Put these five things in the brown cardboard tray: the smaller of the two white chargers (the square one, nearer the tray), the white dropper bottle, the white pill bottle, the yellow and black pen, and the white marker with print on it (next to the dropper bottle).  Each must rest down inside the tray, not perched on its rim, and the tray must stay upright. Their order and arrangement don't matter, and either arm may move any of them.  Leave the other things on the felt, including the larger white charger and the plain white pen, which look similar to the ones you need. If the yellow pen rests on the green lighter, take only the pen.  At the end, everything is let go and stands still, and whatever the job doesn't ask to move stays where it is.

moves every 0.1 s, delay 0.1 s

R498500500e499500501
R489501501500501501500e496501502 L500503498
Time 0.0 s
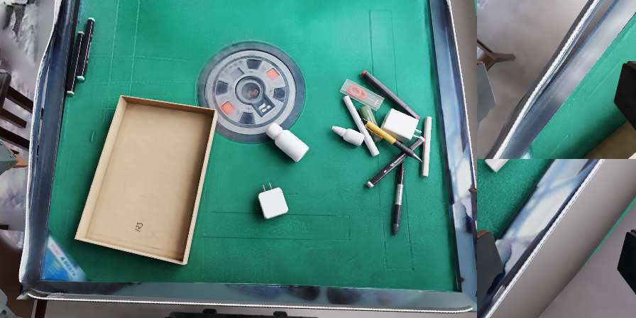C576 R613666278502596529580481557072e645641205 L387666284500596527578483561072e415646215

R480503502500502503500e493501505 L500503498
R471503503500502504500e489501507 L500502499
R463504503500503504500e486501510 L500502499
R455504503501504505500e483500512 L500502499
R448503502501504505500e481499514
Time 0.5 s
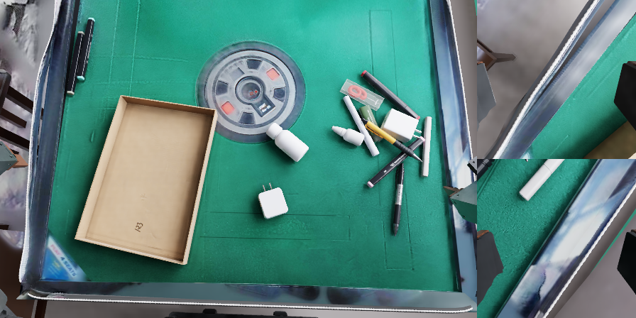C576 R600668280499596529585486551072e641641209 L387666284500596527578483561072e415646215

R443502500501504505500e479497517
R439500499502504506500e478496518
R437499497503504506500e477494519
R435498494503504505500e475492521
R435497491503503504500e474489522
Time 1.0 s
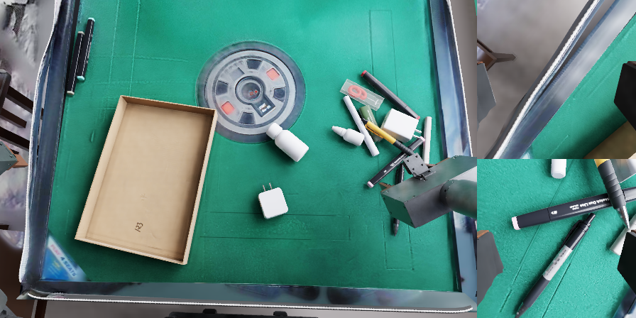C576 R571670280493594533591492541072e630639218 L387666284500596527578483561072e415646215

R436496488504503505500e474487522
R439495486506503505500e475486522
R443495485506502504500e475484522
R447496484507501504500e475481522
R453497483508501504500e477480521
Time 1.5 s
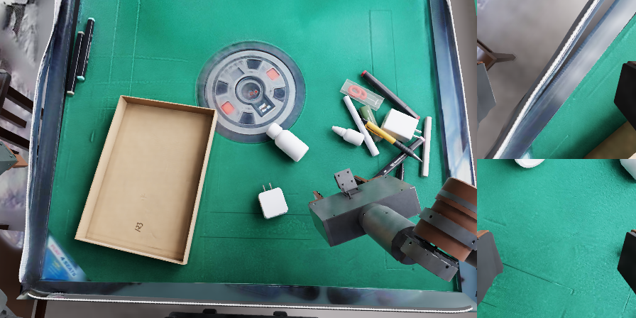C576 R540669275489590542594496533072e618632230 L387666284500596527578483561072e415646215

R459498483507501504500e478479520
R464498484507500504500e479478519
R470499486508500503500e480478517
R476500488508500503500e481479515
R480500491507499503500e484480514
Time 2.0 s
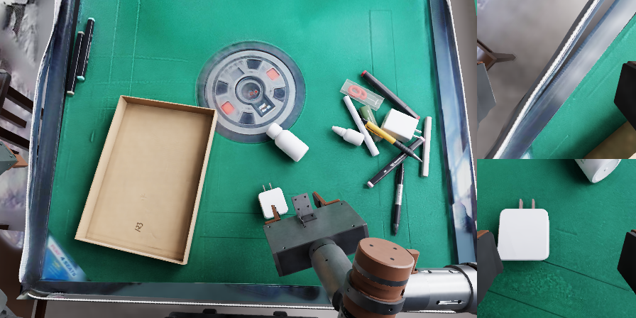C576 R522669269486582555596498528072e608621240 L387666284500596527578483561072e415646215

R484500493506499503500e486481512
R488500494506499503500e488483510
R491500495505499502500e490487507
R493500496503499501500e492490505
R495500497e495494503
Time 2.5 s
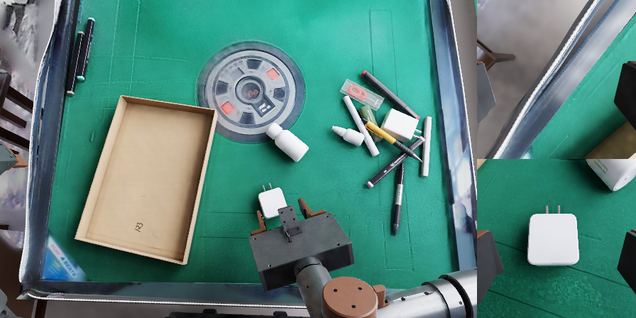C576 R516670266482575563596499528072e603613245 L387666284500596527578483561072e415646215

R498500498e499498501
R498500498
R498500498
R498500498
R499499498
R499500498
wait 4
R499505502
R499510504500499500500
R499510504
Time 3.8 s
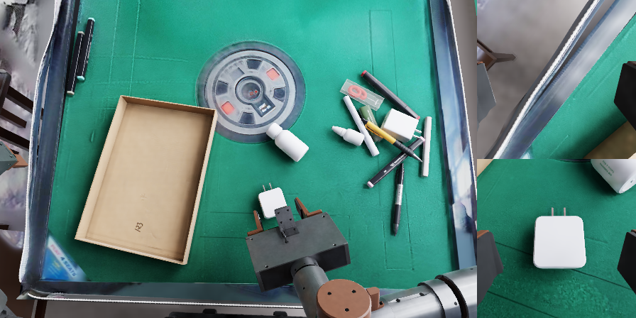C576 R514670267481575564596500529072e602612245 L387666284500596527578483561072e415646215

R500510503
R500509503
R500507503
R499507502
R499507502
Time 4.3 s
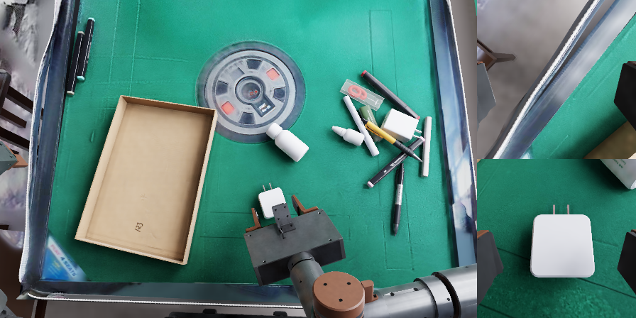C576 R514675269481574564596500529072e602614245 L387666284500596527578483561072e415646215

R500506502
R500505502
R500505501
R499505501
R499504501
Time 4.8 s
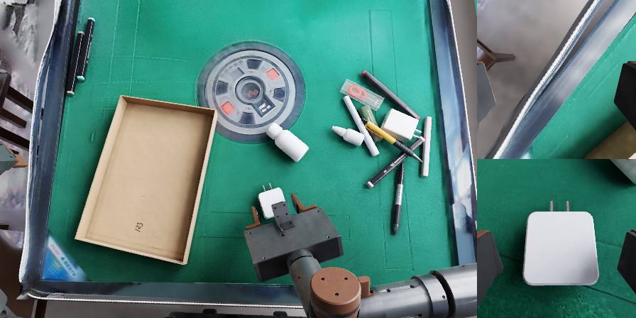C576 R514678270481574564596500529072e602615244 L387666284500596527578483561072e415646215

R500503501
R500503501
R500503501
R500503501
R500503501
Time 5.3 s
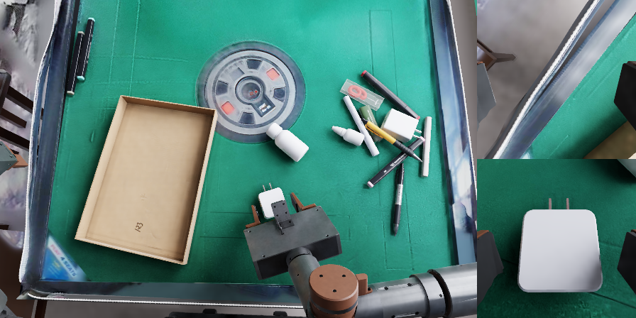C576 R514679270481575564596500529072e602616244 L387666284500596527578483561072e415646215

R500502501
R500502501
R500503501
R500503501
R500502500
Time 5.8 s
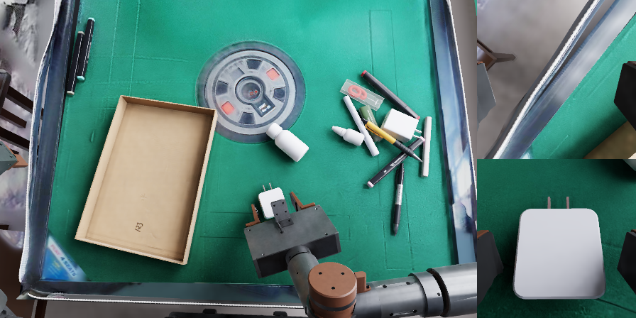C576 R514680271481575564596500529072e602616243 L387666284500596527578483561072e415646215

R500502500
R499502501
R499503501
R500502501
hold
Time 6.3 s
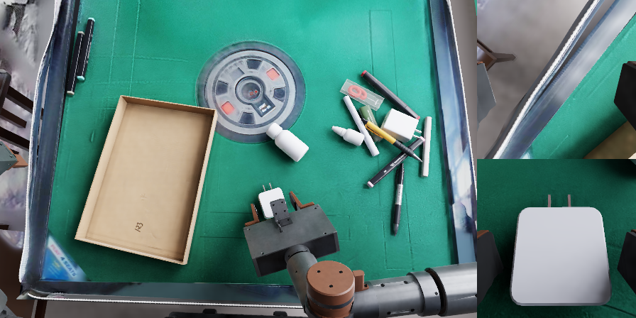C576 R514682271481575564596500529072e602616243 L387666284500596527578483561072e415646215

hold
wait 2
R500500500500499500460
R500500499500499500460
R500500500500500500460
R500500500500500500460
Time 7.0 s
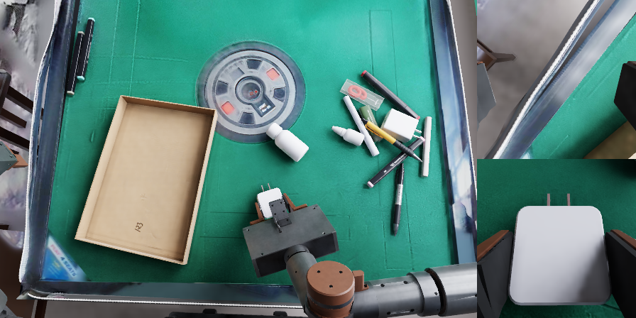C576 R513682271480574564595500530049e602616243 L387666284500596527578483561072e415646215

R500500500500500500460
R500500500500500500460
R500494500
R500488500
R499486500
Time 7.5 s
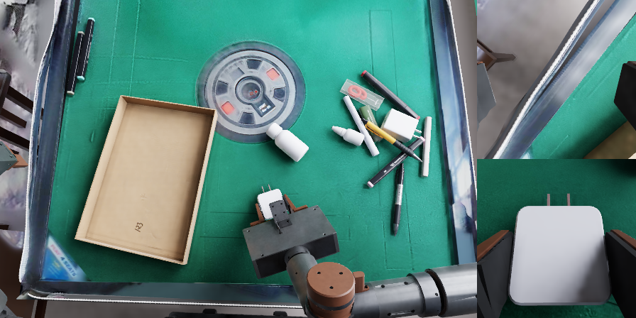C576 R513681270480575563595500530049e602616243 L387666284500596527578483561072e415646215

R500485500
R500487500
R499488501
R499487501
R500485501
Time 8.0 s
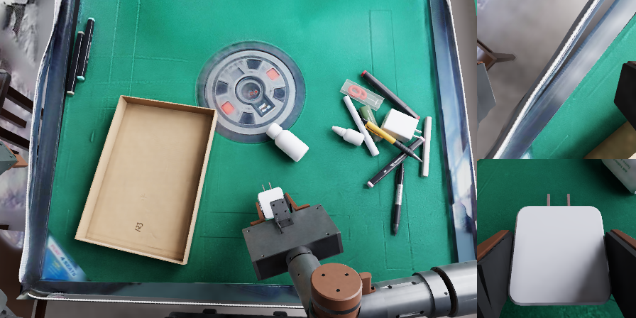C576 R513674271481575563595500530049e602613245 L387666284500596527578483561072e415646215

R500485500
R500487500
R500494500
hold
hold
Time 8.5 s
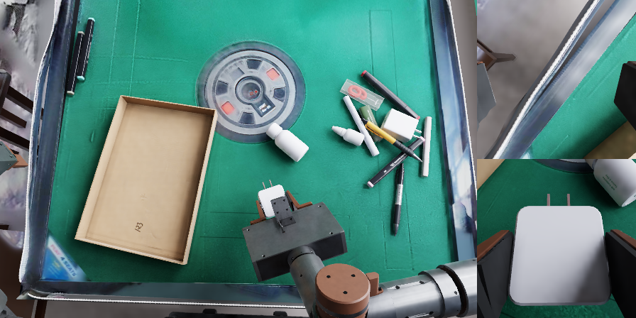C576 R513669271480575564595500530049e602610246 L387666284500596527578483561072e415646215

hold
R497500501e499501500
R490500502500497500490e495502499
R480500504500494499490e490503498
R471499506499493499490e484505496
R462499506498492499490e479507494
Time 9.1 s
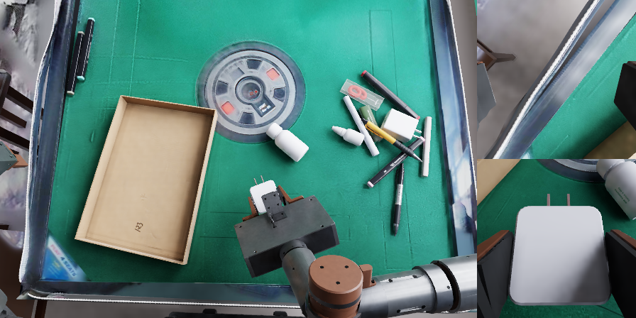C576 R508668273478575563593498535049e599611246 L387666284500596527578483561072e415646215

R457499507499490499490e475508493
R452498507499488499490e473508492
R450498507498487499490e471507490
R449498507498487500490e470507489
R450498506499487501490e470507487
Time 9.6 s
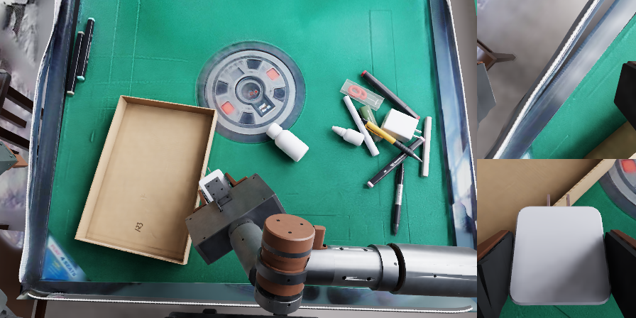C576 R484667278467577555583497555049e586614242 L387666284500596527578483561072e415646215

R451498504499488501490e470506486
R454499503499488501490e470505486
R457500501500488502490e473504486
R463502500500490502490e475503486
R467502498500491502490e477502487
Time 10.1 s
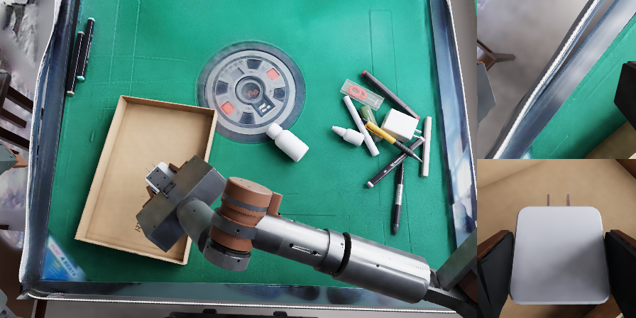C576 R460667282453576545568498574049e571617236 L387666284500596527578483561072e415646215

R472502497500492502490e481502488
R478502497500494501490e484501490
R485502498500496501490e488500492
R491501498e494501496
R497501499e498500498
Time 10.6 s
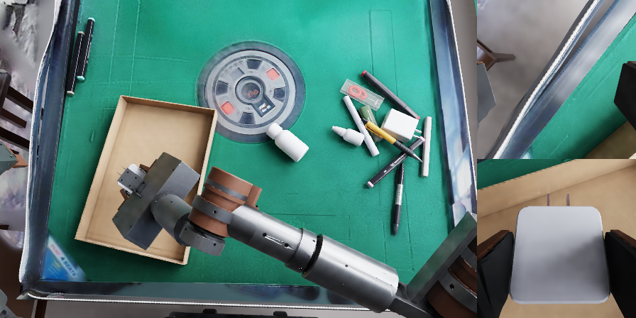C576 R448668281447575540558499581049e562618231 L387666284500596527578483561072e415646215

hold
hold
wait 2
R500505500
R500510499
R500511499
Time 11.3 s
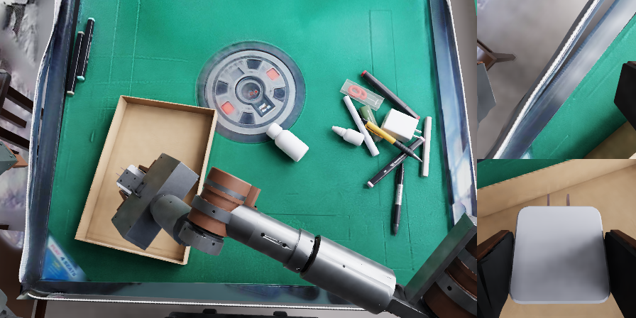C576 R447669281446575539558500581049e561618231 L387666284500596527578483561072e415646215

R500510499
R500509500
R500508500
R500506500
R500505500e501497503
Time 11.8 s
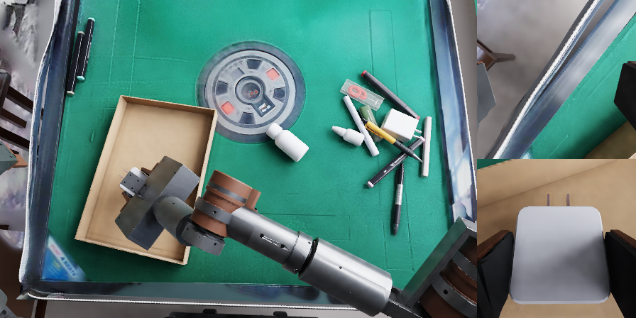C576 R447674281446575539559500581049e561619229 L387666284500596527578483561072e415646215

R500505499e501497503
R500506500
R499505500
R500504500
R500504500
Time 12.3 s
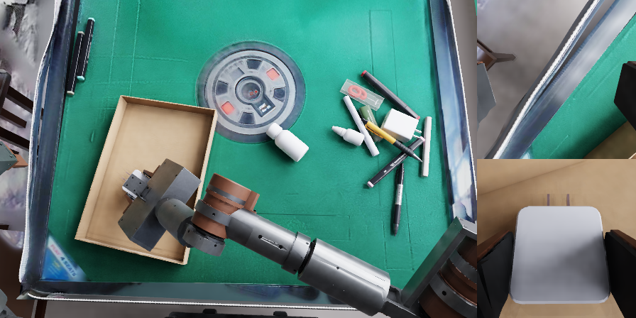C576 R447677281446575539558499581049e561619229 L387666284500596527578483561072e415646215

R500504500
R500503500
R500502500
R500502500
R500503500
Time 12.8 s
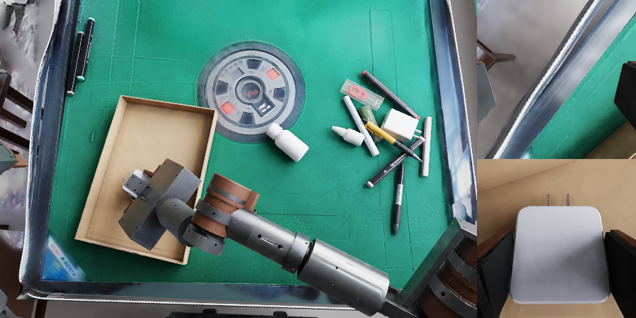C576 R447678281446575539559500581049e561619229 L387666284500596527578483561072e415646215

R500503500
R500502499
R500502499
R500503500
R500502500e501497503
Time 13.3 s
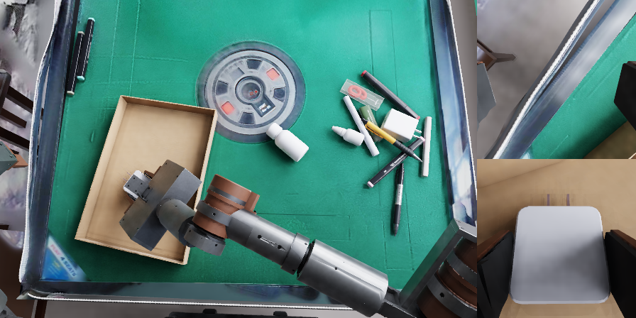C576 R447679281446575539559500581049e560620229 L387666284500596527578483561072e415646215

R500502500e501497504
R500503500
R501503500
hold
hold
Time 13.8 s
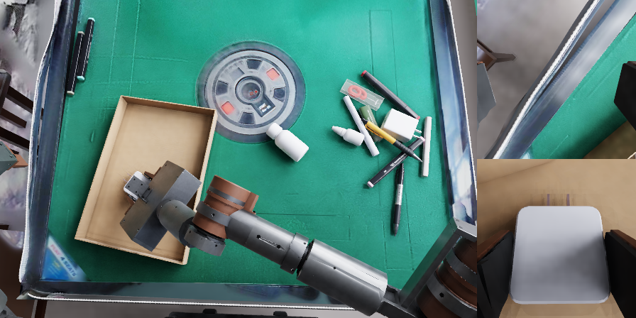C576 R447681280446575539558500581049e560619229 L387666284500596527578483561072e415646215

hold
hold
R500500500500499500514
R500500500500499500512
R500500500500500500507
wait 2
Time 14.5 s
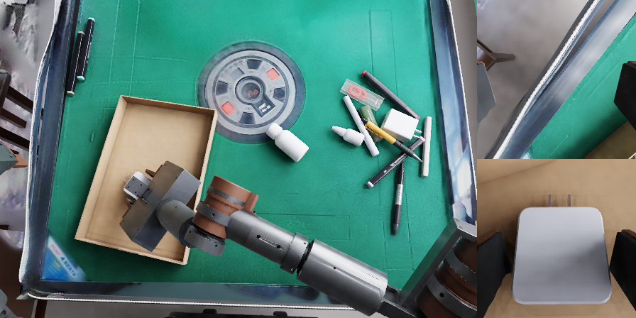C576 R447680280446574539558500582061e560619229 L387666284500596527578483561072e415646215

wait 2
R500494500
R500488500
R499485501
R499485501
R500485500
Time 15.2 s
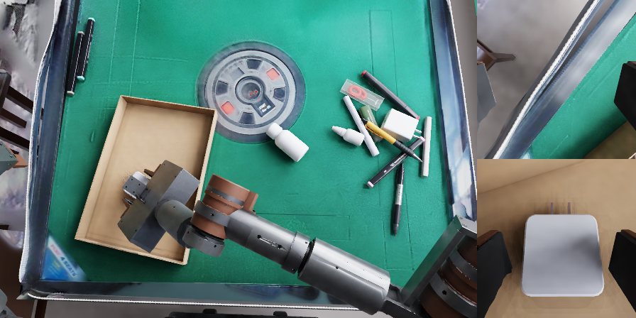C576 R447677280446575538557499582061e561618230 L387666284500596527578483561072e415646215

R500485500
R500485501
R500485501
R500492500
R499498500
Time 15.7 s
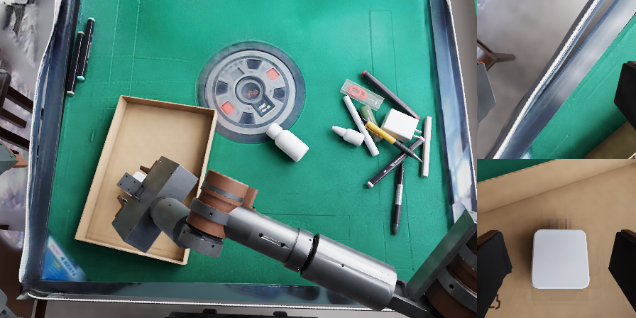C576 R447670280446575539557499582061e562616232 L387666284500596527578483561072e415646215

hold
hold
R505499505e505500503
R517498517502501501500e518500511
R534497531505502502500e535498521
R551497540506503502500e552495527
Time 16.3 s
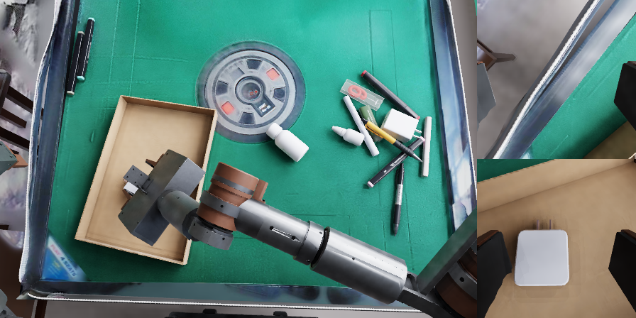C576 R452669284445573540558499581061e568615235 L387666284500596527578483561072e415646215

R566498543505503501500e565490529
R578499539504503500500e574485528
R586500531503503500500e581479523
R591502522501503500500e584475516
R590504511498503499500e581473508
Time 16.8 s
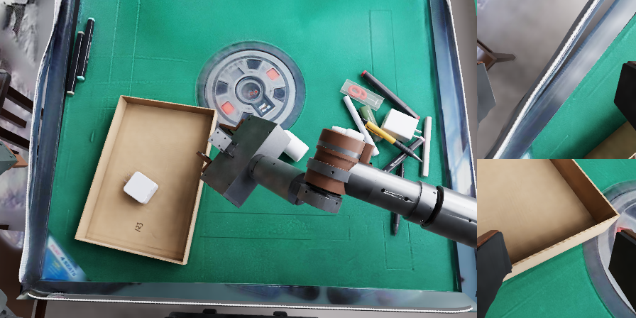C576 R490668300446569548562495578061e603608247 L387666284500596527578483561072e415646215

R584505502497504499500e572472500
R572503496496504499500e561475495
R556503494496503499500e546480493
R533501496e527487495
R513500498e510495498
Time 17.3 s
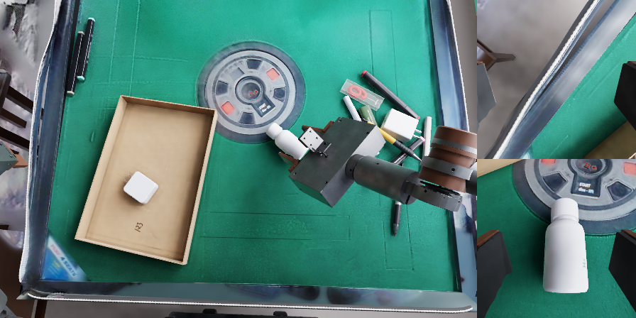C576 R526670299449572547567499574061e635597246 L387666284500596527578483561072e415646215

hold
hold
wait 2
R498505501
R497510502
R498507501
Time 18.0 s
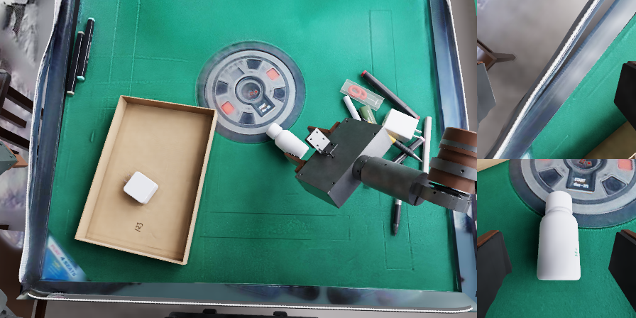C576 R527670299449572547567499574061e636596245 L387666284500596527578483561072e415646215

R498506501
R497507502
R497508502
R498508501
R498507501
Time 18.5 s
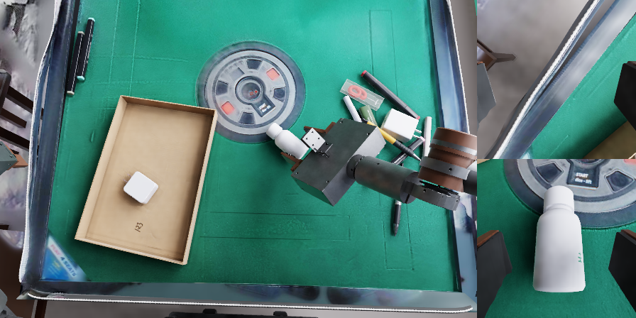C576 R526674300449572547567500574061e634598245 L387666284500596527578483561072e415646215

R498507501
R498506501
R499505501
R499504501
R499504501
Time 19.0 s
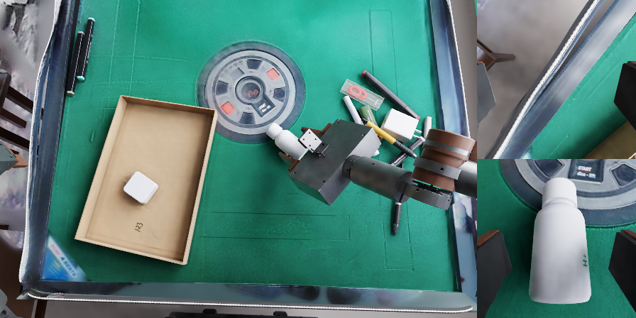C576 R525677300449572547567500574061e633600245 L387666284500596527578483561072e415646215

R499504501
R499503501
R499503501
R499503500
R499503500
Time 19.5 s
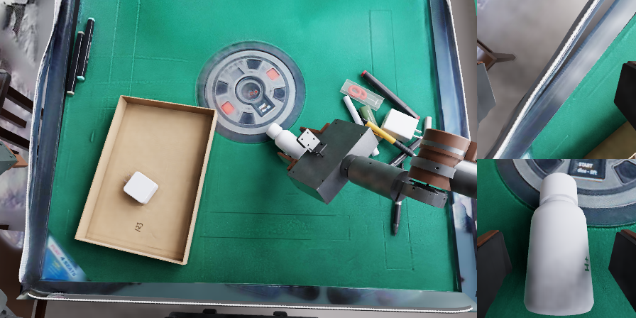C576 R525678301449572547567500574061e632601245 L387666284500596527578483561072e415646215

R499502501
R499502501
R499502500
R499503500
R500503501
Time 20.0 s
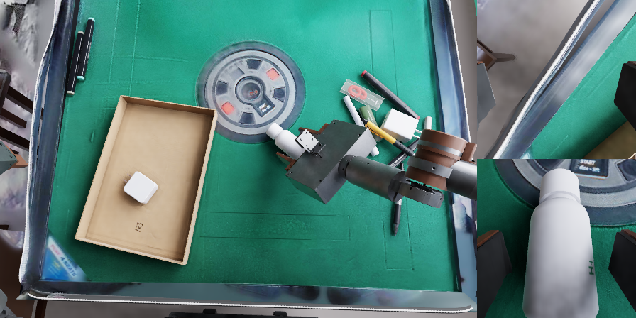C576 R524680301449572547567500574061e631601245 L387666284500596527578483561072e415646215

R500502501
R499502500
R499502500
R500502500
R500502500
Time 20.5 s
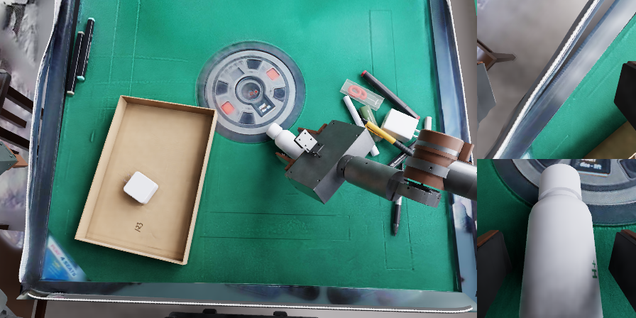C576 R524681302449572547567500574061e631602245 L387666284500596527578483561072e415646215

hold
hold
hold
hold
R500500500500501500460
R500500500500501500460
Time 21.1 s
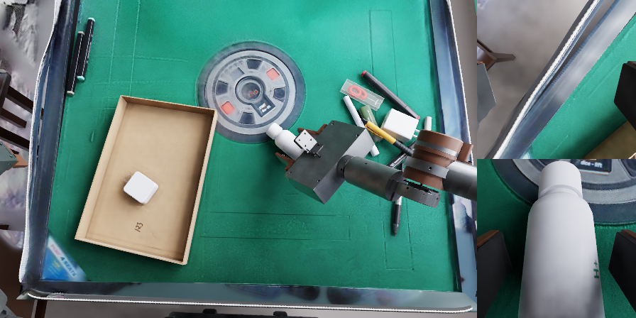C576 R524681302449572547567499574051e631602245 L387666284500596527578483561072e415646215

R500500500500500500460
R500500500500500500461
R500499501500500500461
R500499500500500500461
R500494500
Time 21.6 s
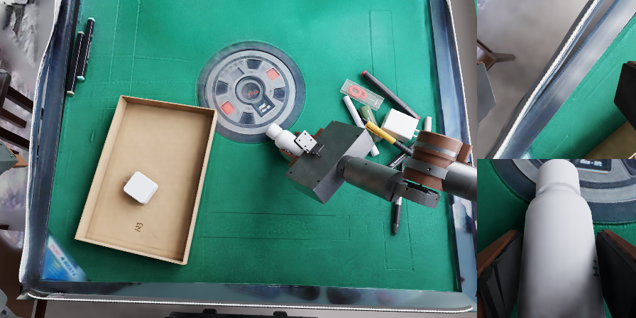C576 R524681302449572547567499574040e631602245 L387666284500596527578483561072e415646215

R500488500
R500486500
R500485501
R500485501
R500485501
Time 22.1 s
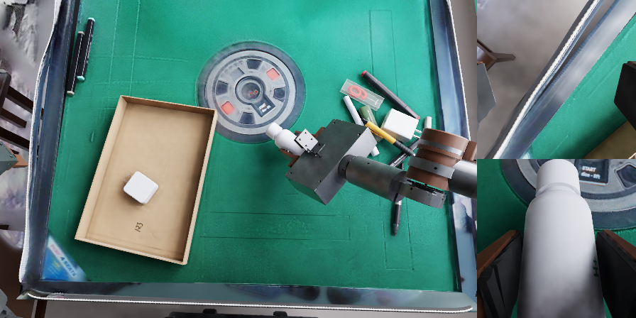C576 R524676301449572547567499574040e632600246 L387666284500596527578483561072e415646215

R500485500
R500487500
R500493501
R499498501
R500499500
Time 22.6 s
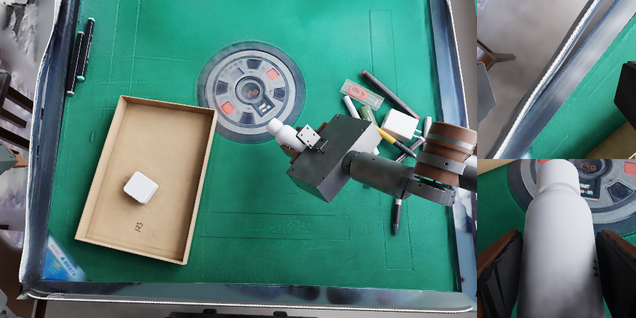C576 R524671301449572547567499574040e632597247 L387666284500596527578483561072e415646215

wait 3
R493499503e494502501
R474497511502500501490e476507505
R450495517503500501490e454512507
R430493516503500501490e434515507
R417493510e422515502
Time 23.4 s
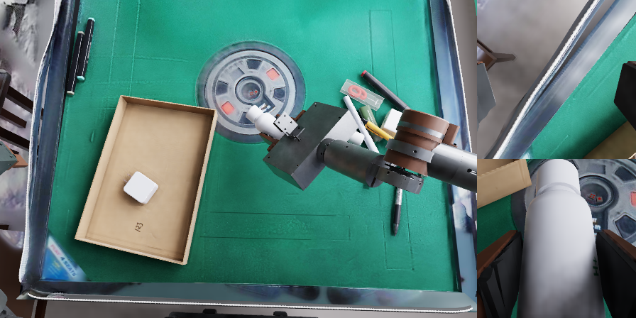C576 R510669308449570550568497573040e619599249 L387666284500596527578483561072e415646215

R413494500e416513495
R416496488498500501490e419510488
R426499479497500500490e428506483
R443501477496499499490e444503483
R466501483497499500490e467501488
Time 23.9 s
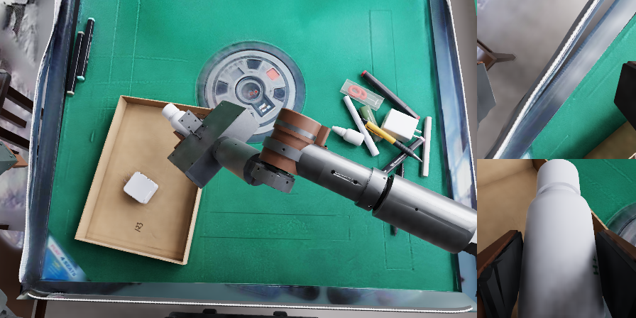C576 R469667306449571549568499573040e582605246 L387666284500596527578483561072e415646215

R486500492e488500495
R498500499
hold
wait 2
R500505499
R500510499
